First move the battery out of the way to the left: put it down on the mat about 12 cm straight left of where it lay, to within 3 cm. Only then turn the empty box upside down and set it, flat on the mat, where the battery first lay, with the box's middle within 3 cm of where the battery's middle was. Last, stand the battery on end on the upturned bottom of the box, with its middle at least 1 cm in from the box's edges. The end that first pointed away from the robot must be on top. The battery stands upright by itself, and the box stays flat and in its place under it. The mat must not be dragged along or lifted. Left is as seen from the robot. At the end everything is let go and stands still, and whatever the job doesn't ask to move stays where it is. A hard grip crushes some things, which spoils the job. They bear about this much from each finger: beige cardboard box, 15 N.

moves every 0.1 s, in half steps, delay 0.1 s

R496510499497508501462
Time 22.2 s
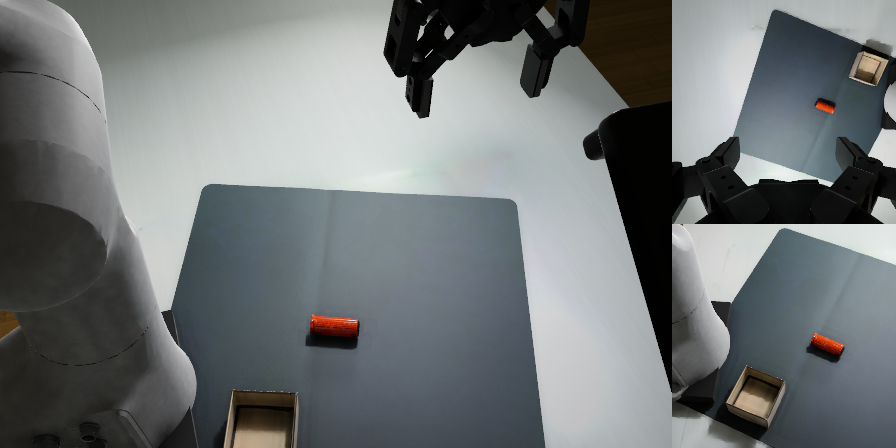C547 R528595371499600499404499472085e414511341

R494520500497518503462
R489534500493526506465
R489540500491532507474
R487544500491534507483
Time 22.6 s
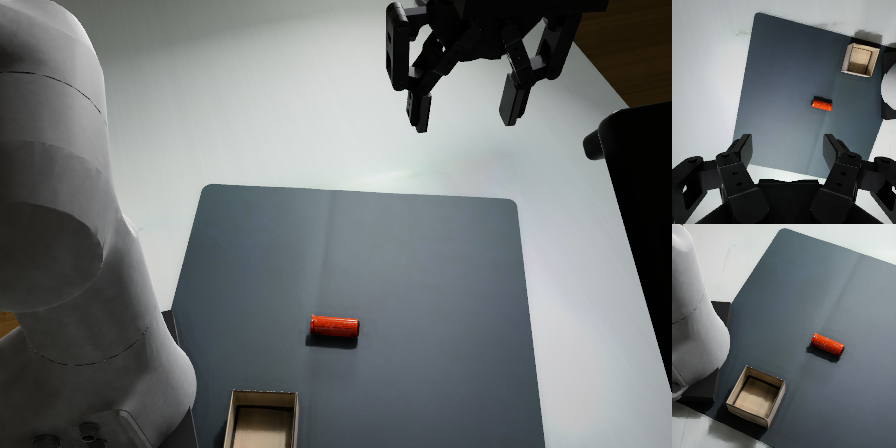C547 R525600371495600496401495488059e415510343

R487544500491534507492
R487542500491534507500
R489542500491534507500
R489542502492536505500
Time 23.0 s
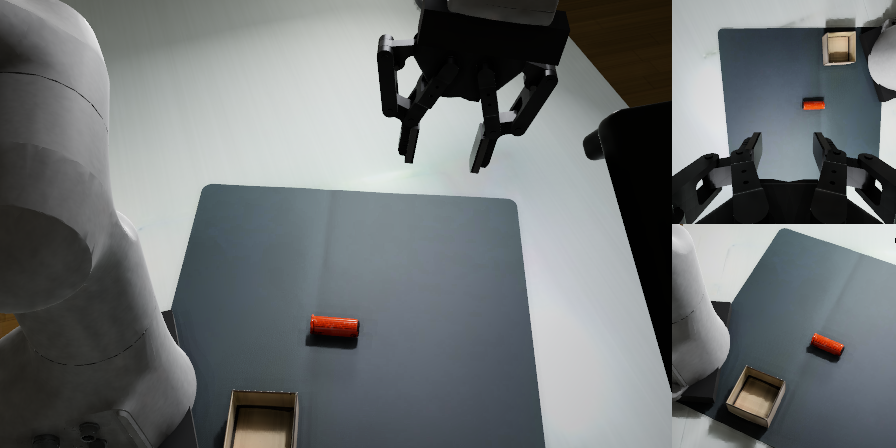C547 R522609371488599491402489515047e419508348

R487544500492536505500
R487544500491534507500
R487542500491534507500
R489542500491534507500
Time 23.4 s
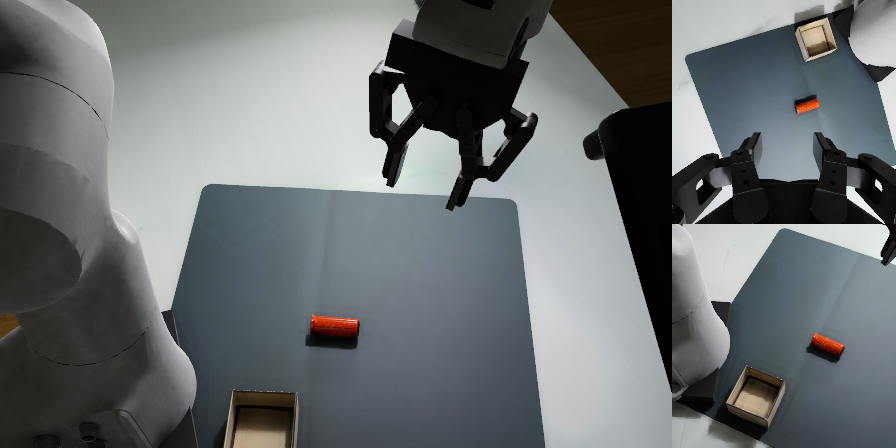C547 R519618371480597489410486542047e425506352

R487542501491534507500
R487544501491534507500
R489544502492534505500
R489544500492534505500
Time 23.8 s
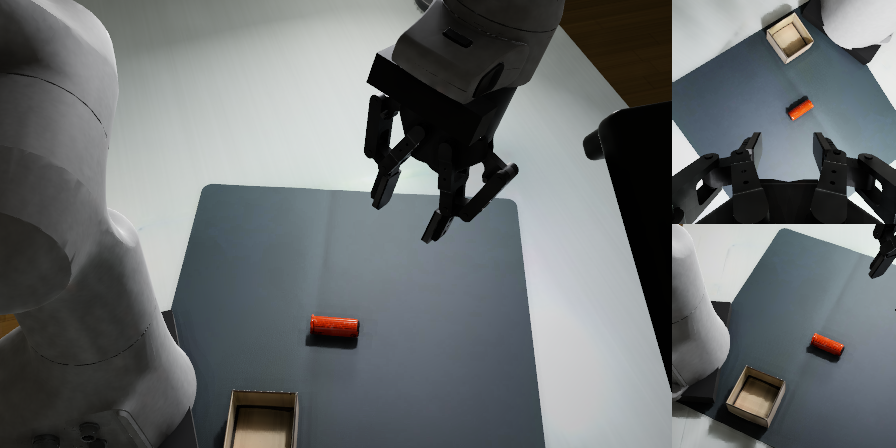C547 R516627371472595488425486565047e433504355

R487542500491536507500
R487542500491536507500
R489542502493534508500
R489544502493534508500
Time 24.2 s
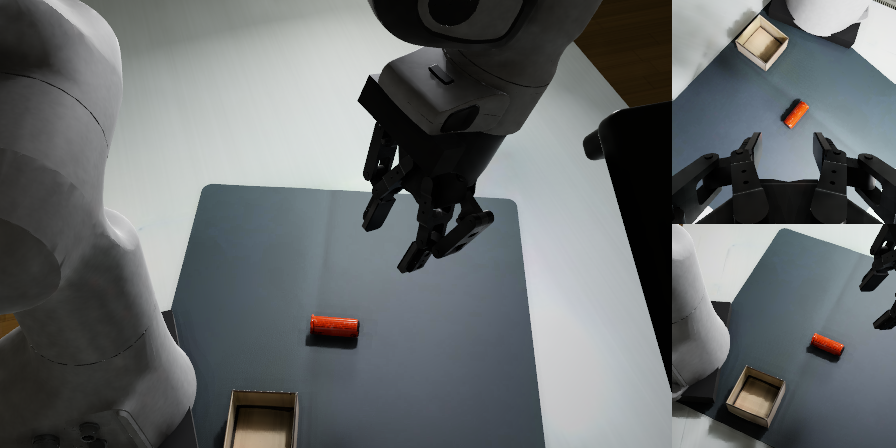C547 R513636370464593491446487583047e443503356

R487544501491534507500
R489544502492534505500
R487542501492534505500
R487544500491534507500
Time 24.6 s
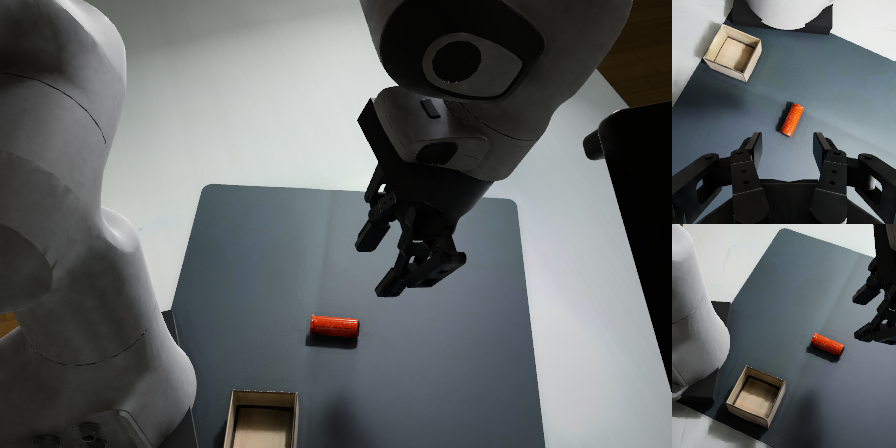C547 R510645371457590495471491595047e453503356

R489542500491532507500
R495526502496520505500
R495518502497516503500
R495516502495518502500
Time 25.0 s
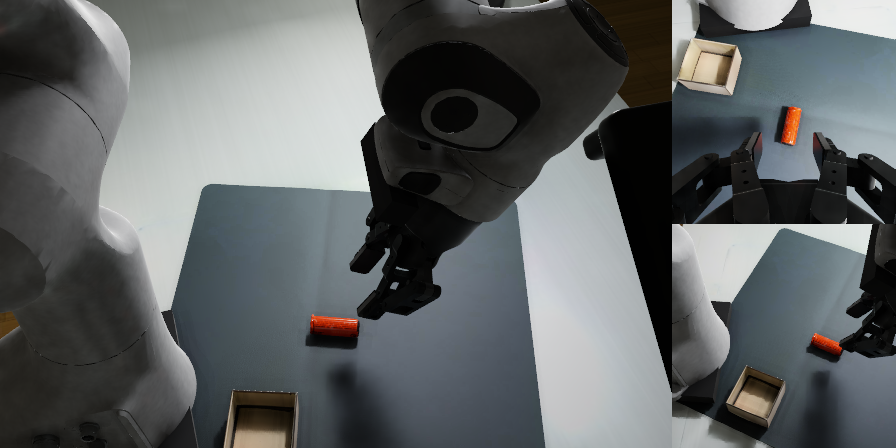C547 R507652370452588500491495599047e462504356

R493522502497516503500
R496520500499512502500
R498512499499508502500
R498510499497508501500
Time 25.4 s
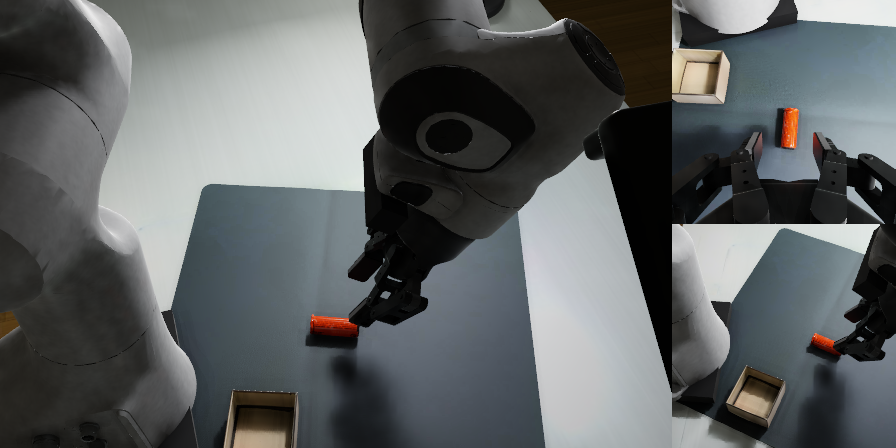C547 R506655371451587503501497600047e466505355

R497514501497512503500
R496516500497512503500
R498514499499508502500
R500506500
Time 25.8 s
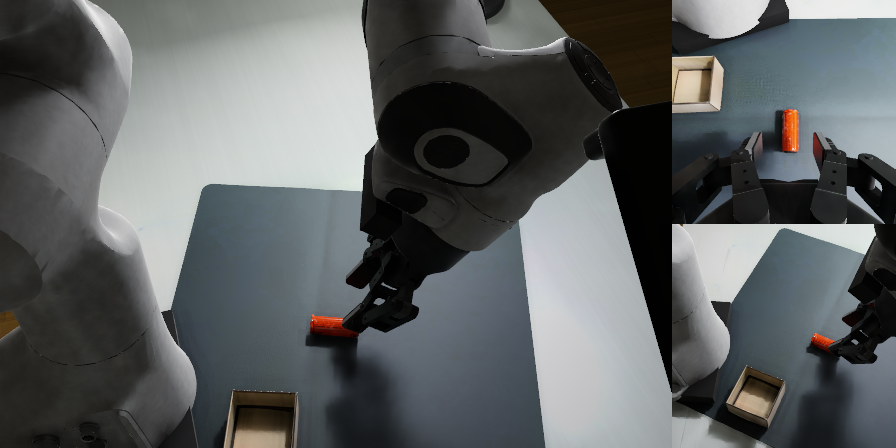C547 R505658371450586505508500600047e469506355

hold
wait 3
R495512502
R488524504
R483532506
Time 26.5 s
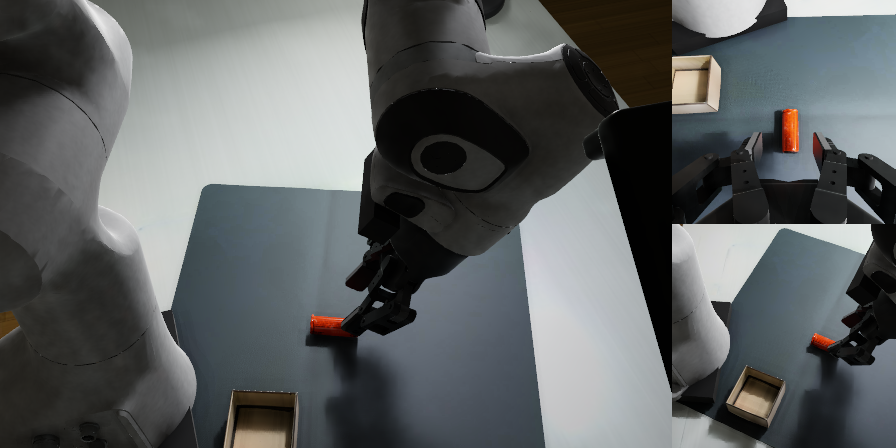C547 R505659371450586505509499600047e470506355

R485530505
R490522505498502499500
R490518503
R494512504
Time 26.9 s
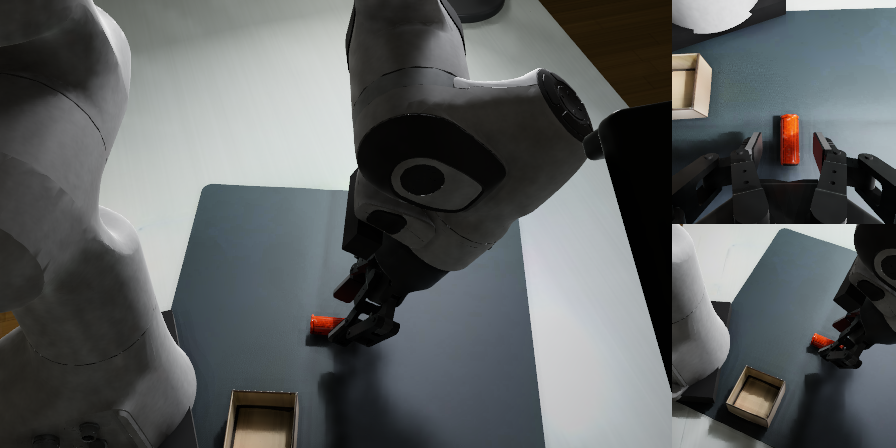C547 R502665371450586505510500599047e475508355

R495512502
R494512504
R492514503
R494512504
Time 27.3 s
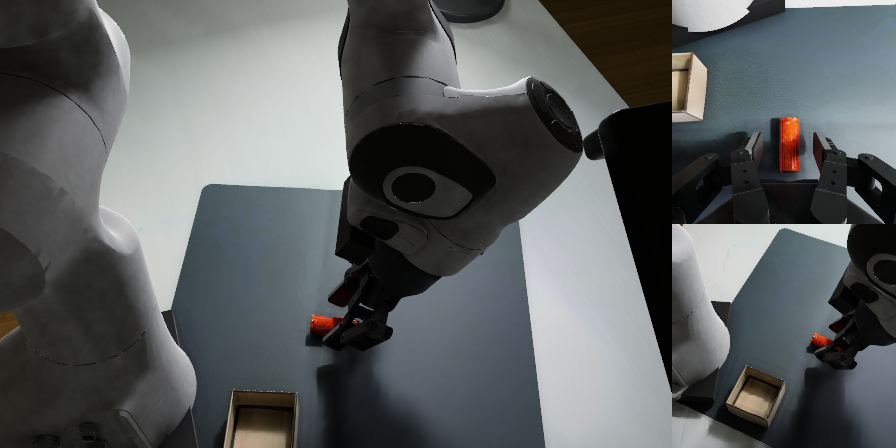C547 R500667372450586505510500599047e477508355

R497510503
R497506503500502500460
R499504502500502500460
R499502502500500500460
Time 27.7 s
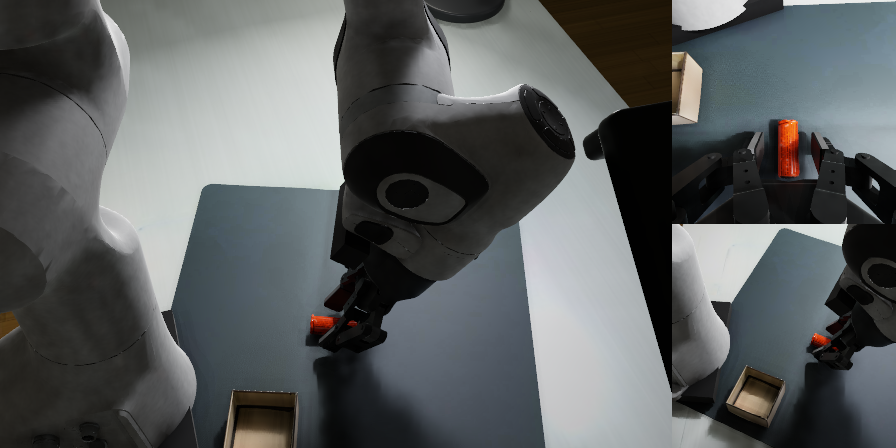C547 R499669372450586506511500599039e479509355

R500502500500500500466
R500502500500500500475
R500502500500500500482
R500502500500500500482
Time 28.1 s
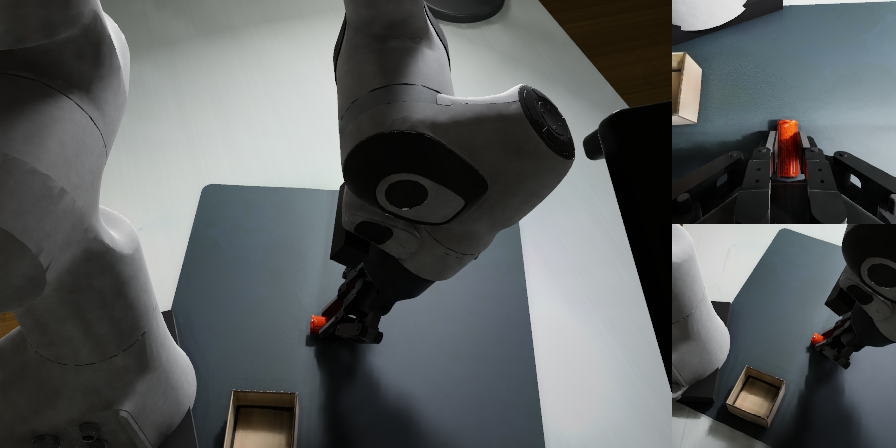C547 R499669372450586506511500599018e478509355

R498486506500500500482
R497470514
R491456535
R485456552
R480476565
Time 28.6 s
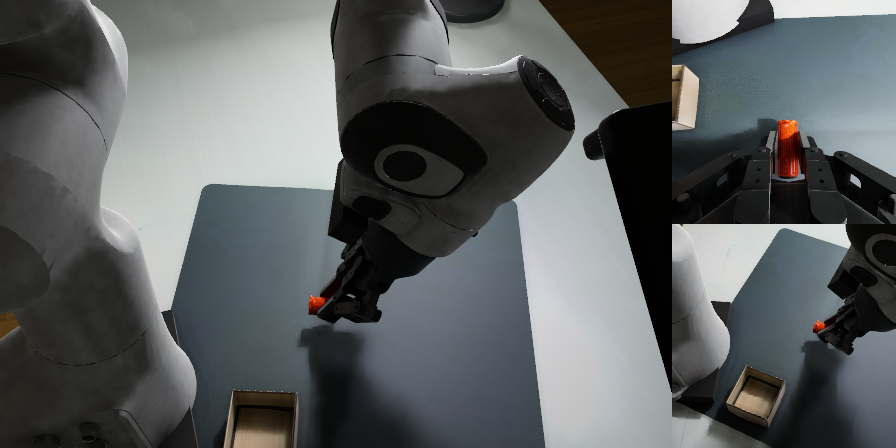C547 R499663377450586506511500599018e472507357

R481490568
R484498558
R488502555
R488506549
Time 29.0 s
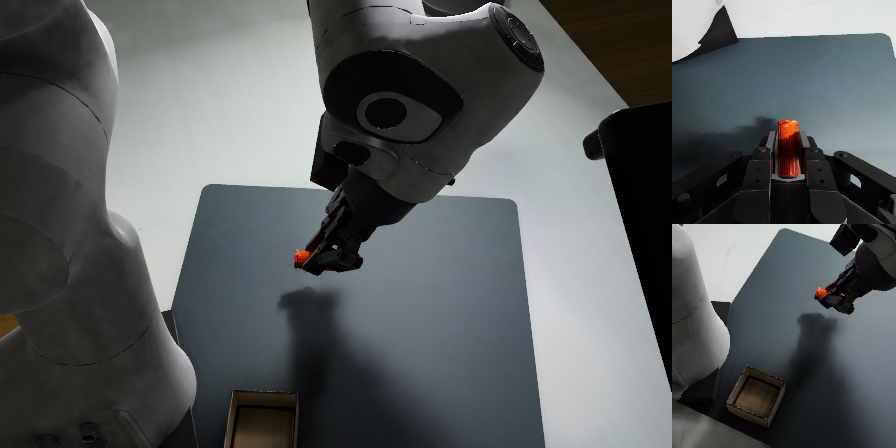C547 R495661390450586505511500599018e469506360

R489506547
R494502528
R497508518
R497516514
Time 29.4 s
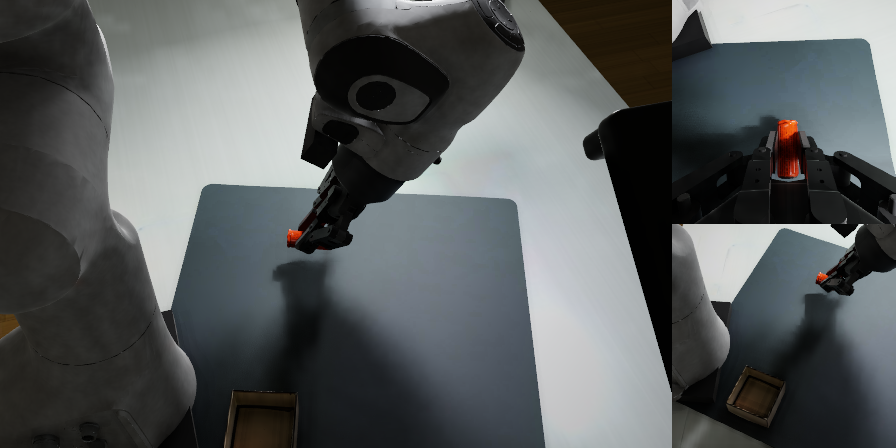C547 R493662397450586505511500599018e471507363

R496520518
R499514515
R501504509
R500506506
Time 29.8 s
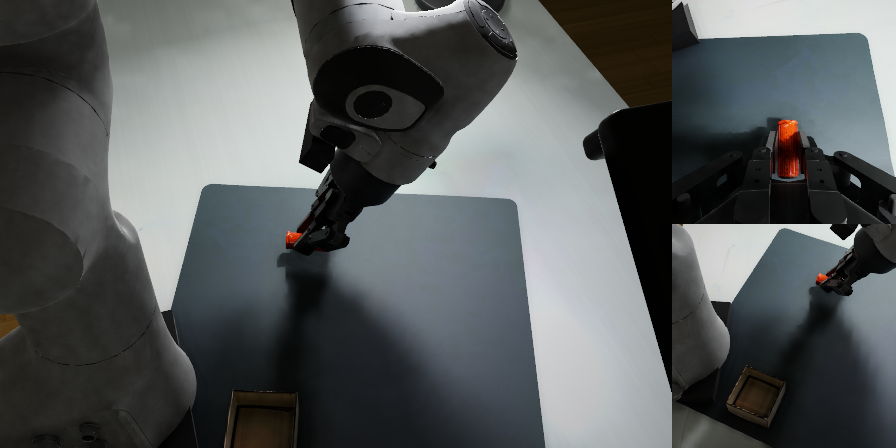C547 R492666400450586506511500599018e476509364

R498510506
R500514506
R500512506
R501504503
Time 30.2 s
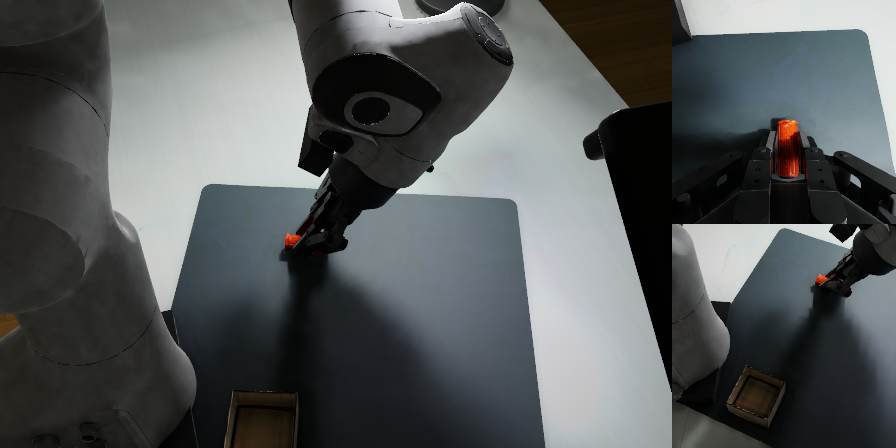C547 R492668401450586506511500599019e479510364

hold
hold
hold
R502500501500500500528
R502500501500500500528
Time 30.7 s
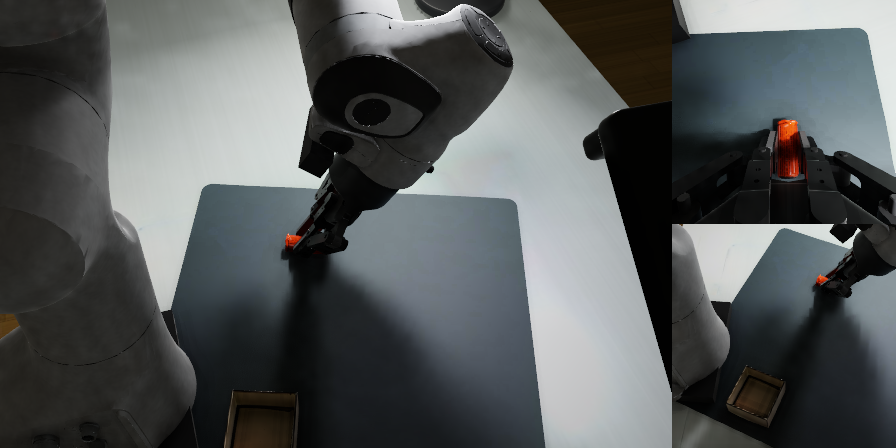C547 R492669401450586506511500599019e479510365

R502500501500500500528
R500500500500500500520
R500498500500500500512
hold
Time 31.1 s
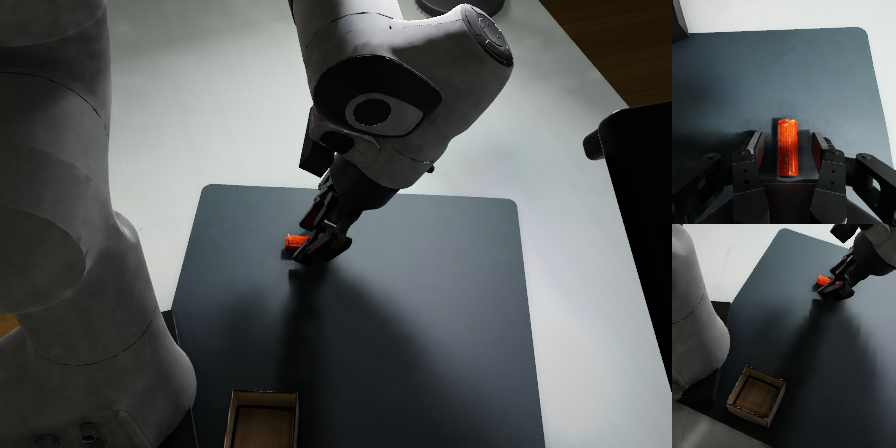C547 R492669401450586506511500599046e479510365

hold
hold
R504478501501498503500
R509458504500498504500
R515438493500498506538
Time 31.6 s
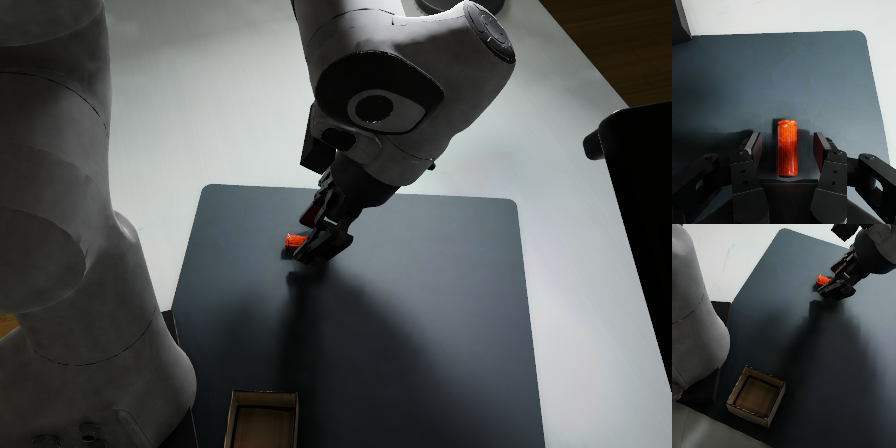C547 R492666401449586506510500599047e477509364

R516434480501498509538
R508458452500498511535
R503480435501498509527
R496498443502498507518
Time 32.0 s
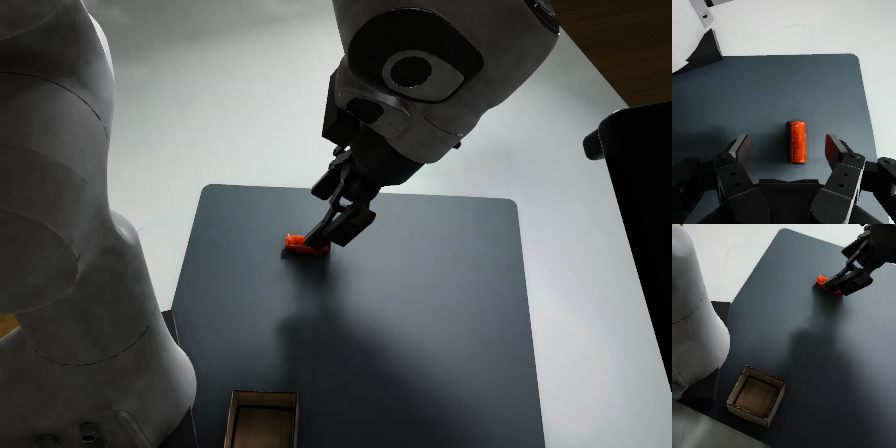C547 R495655395444583505509500600072e468506361

R495498445502500505509
R495498440500498506500
R494500425500498506500
R495502428502498507500
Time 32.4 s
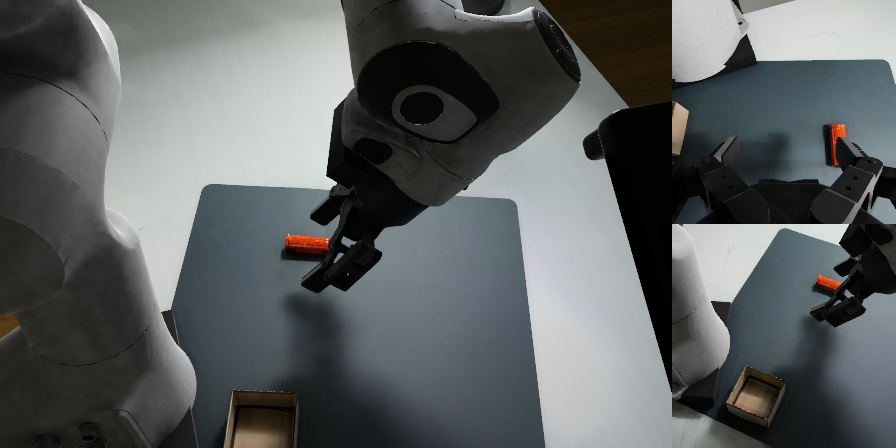C547 R494655382440580505508500600085e467505358

R496500430502498507500
R494500430500498506500
R494502430500498506500
R494502430502498507500
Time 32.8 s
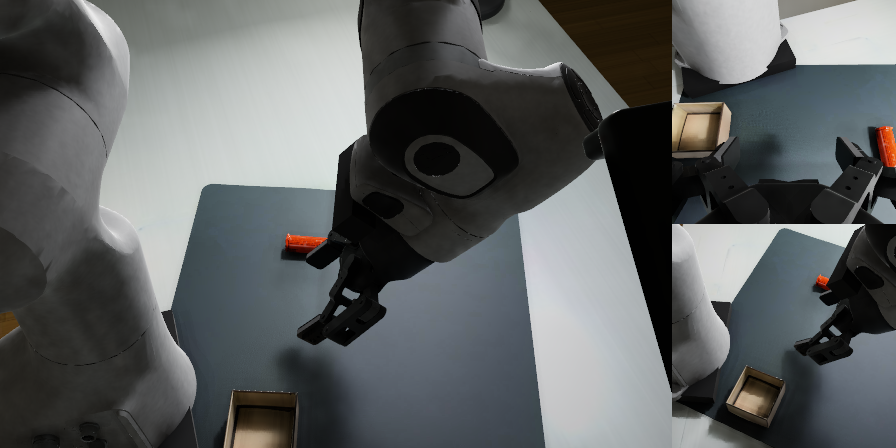C547 R493655367436577505507500600085e469506354

R494502430502498507500
R496502432500498506500
R497502441500498506500
R498502454
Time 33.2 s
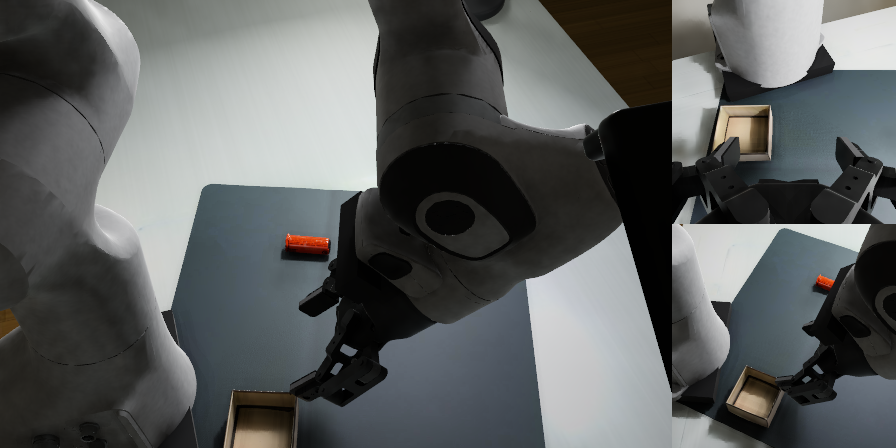C547 R491655353432574504506500600085e471506350

R500502461500500504500
R497502473
R499502480501498503500
R501502481
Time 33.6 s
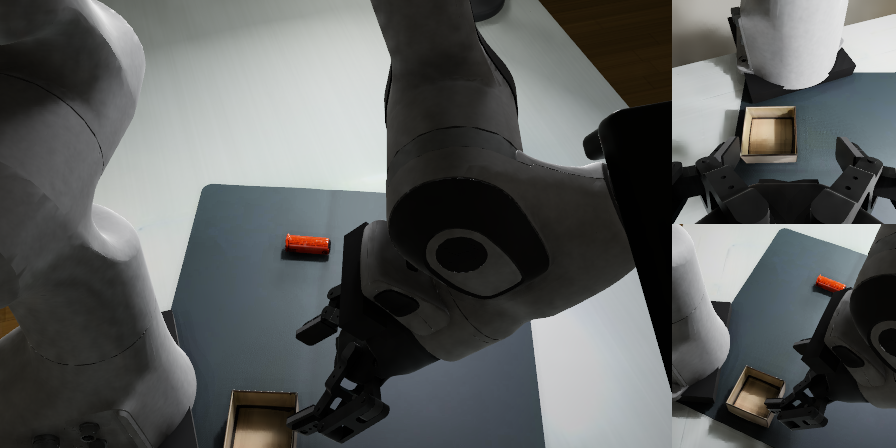C547 R491655346431572504506500600085e473507348

R499500480
R498500482501500503500
R499502487
R500502487
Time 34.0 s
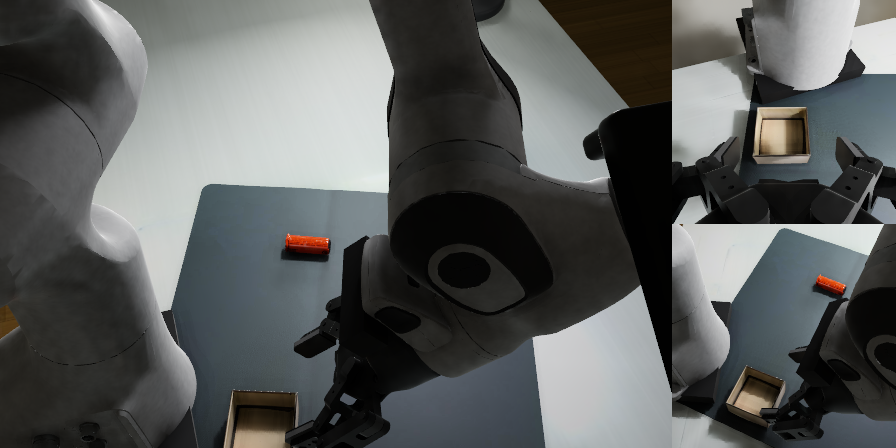C547 R491655342430571504505500600085e473507347

R499502485501500503500
R500502489
R501502496
hold
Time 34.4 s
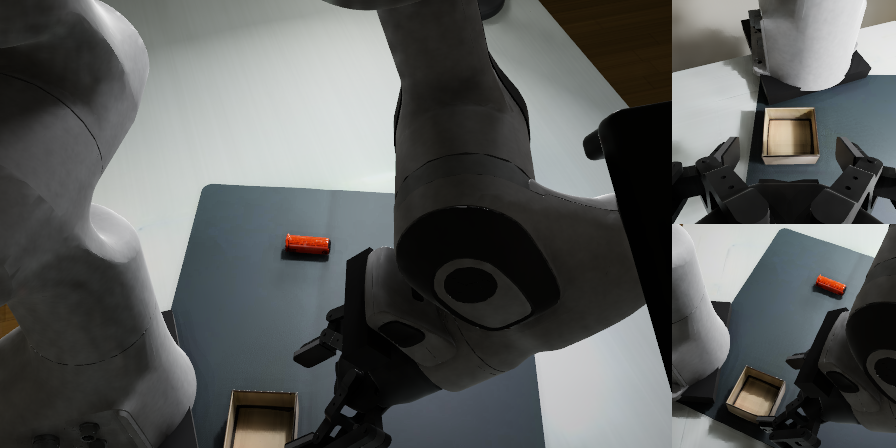C547 R491655340429570504506500600085e474507346

hold
hold
R491510501
R484518503
R476532502
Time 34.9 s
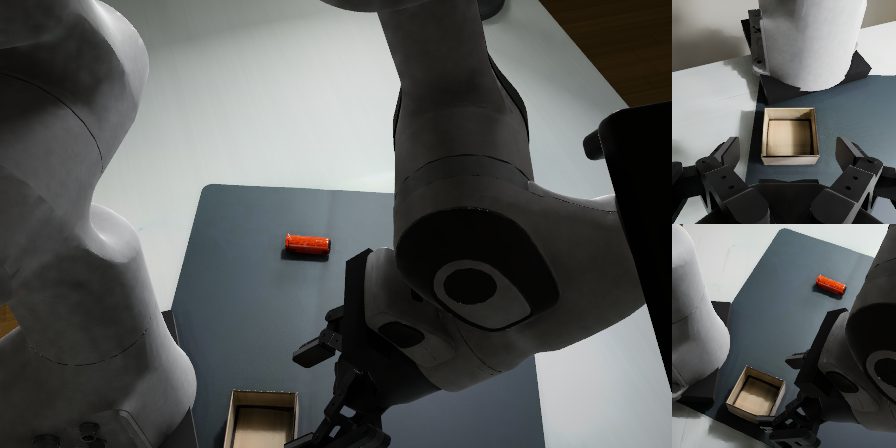C547 R490656340429570504505500600085e475508346

R476536502
R483526500
R487520500
R489518500
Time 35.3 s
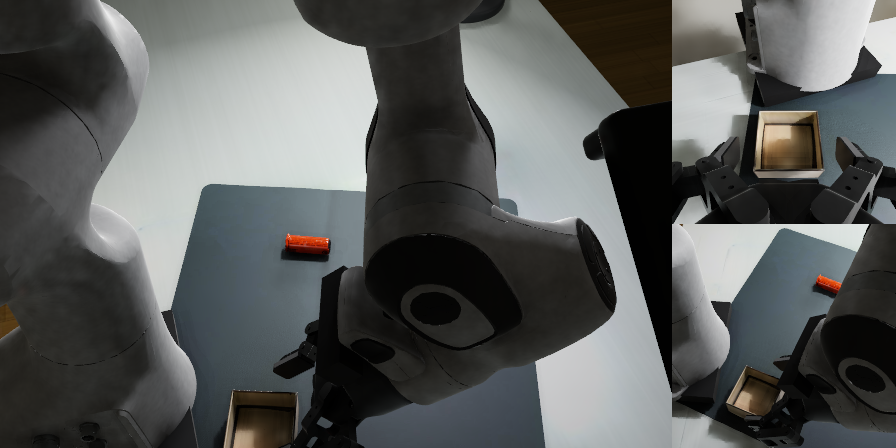C547 R485662341429570504505500600085e479509345

R485522501
R487520500
R494512500
R494510500
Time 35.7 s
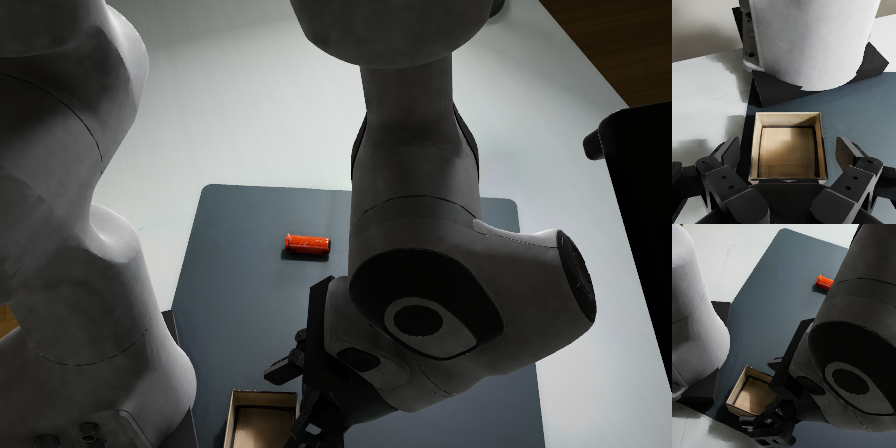C547 R483665341429570504505500600085e482510344

R491510501
R492510499
R494508498
R496508499
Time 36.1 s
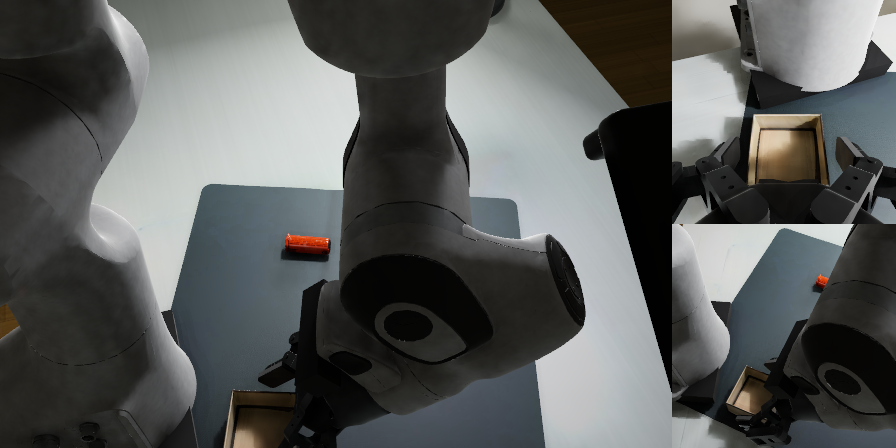C547 R481667341429570504505500600085e483511344

R497508501500500500479
R498506499500500500479
R501502498500500500482
R501502498498500499491
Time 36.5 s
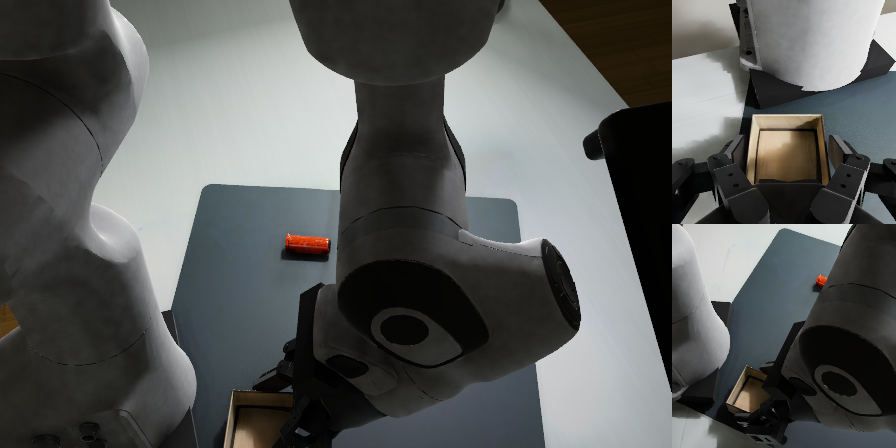C547 R481668341429570504505499600068e484511344

hold
hold
hold
hold
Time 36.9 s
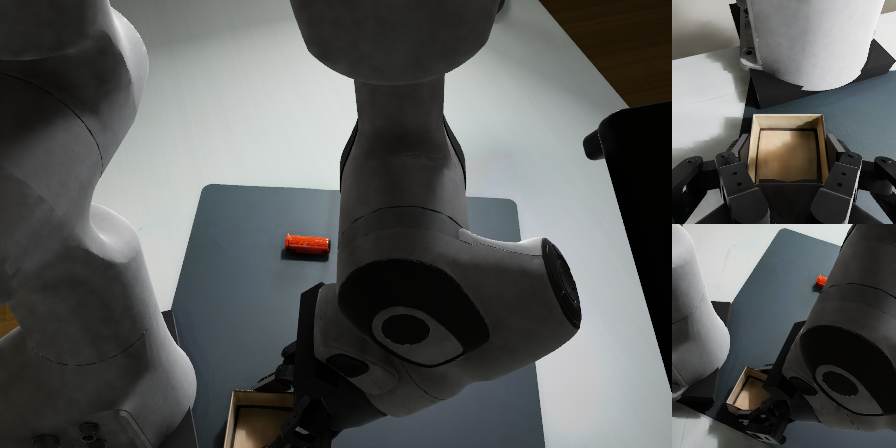C547 R481668341429570504505500600064e483511344

R502484501503496497500
R506464502507494494500
R509448505511490489500
R510446508513488488500
R503472508508492495500
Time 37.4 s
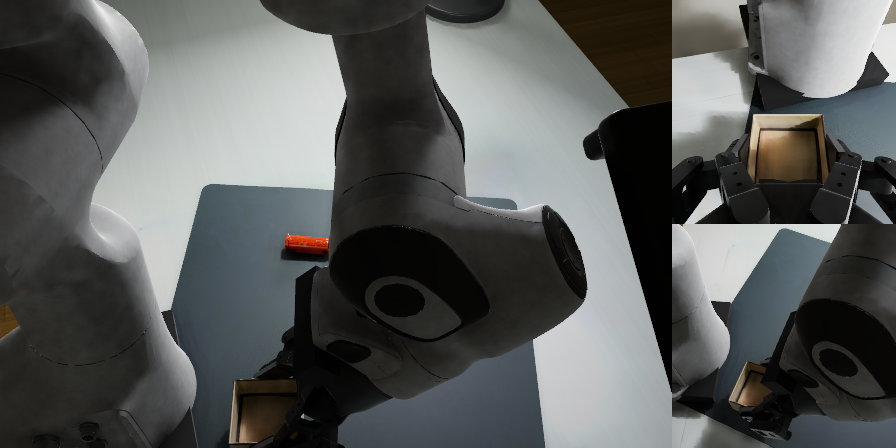C547 R483661341433574503499494600064e474507346

R499492504
R499504504
R504502501
hold
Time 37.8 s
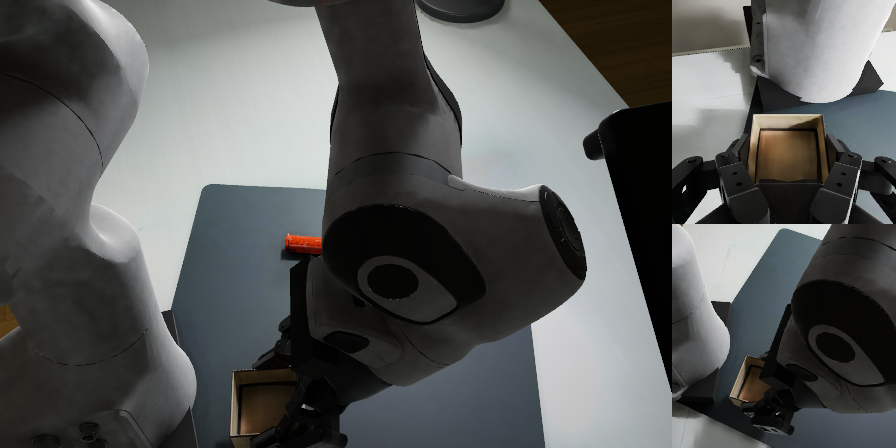C547 R483659342434575503496492600064e469506347

hold
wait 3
R505500504505496493500
R512500507511490489500
R518502509517484483500
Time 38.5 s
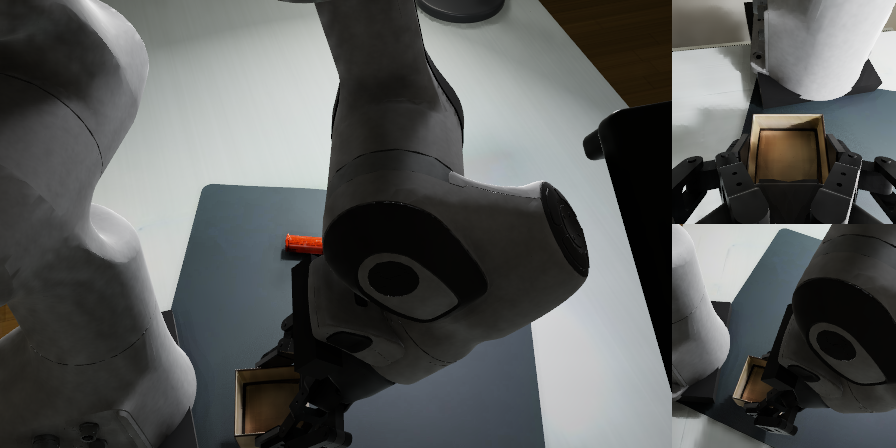C547 R484659342436576504494490599064e468505348

R522504510520480482500
R525504512520478480500
R525502514520478480500
R525502514523478479500
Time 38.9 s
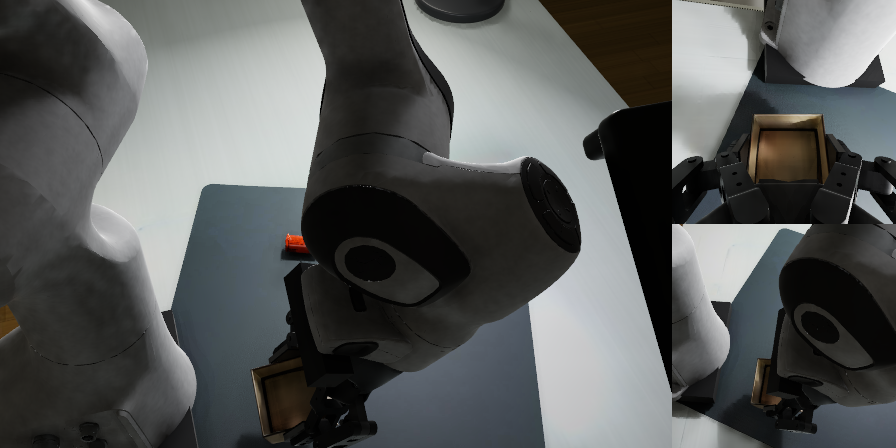C547 R489659344446584506476477594064e462504349

R524504511523478479500
R524504511522480481500
R525504512520480480500
R527502514523478479500
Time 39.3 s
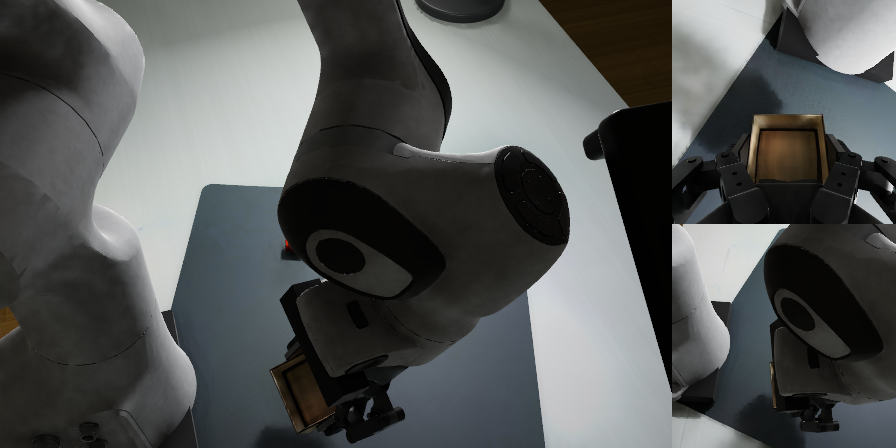C547 R495659347457590513456467584064e458503349

R525502514523478479500
R523502513522480481500
R525504512521478478500
R525504512523478479500
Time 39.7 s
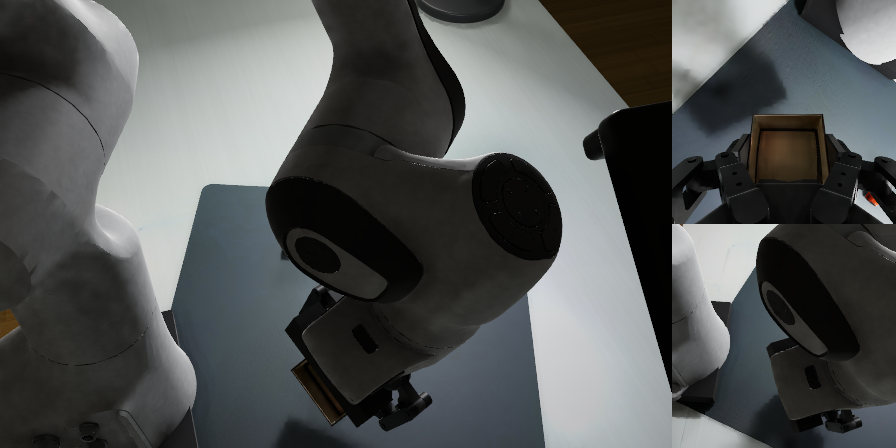C547 R501659349468592521438463569064e457503349

R525504512522478481500
R528504511522478481500
R530504511520480480500
R527504512523480479500
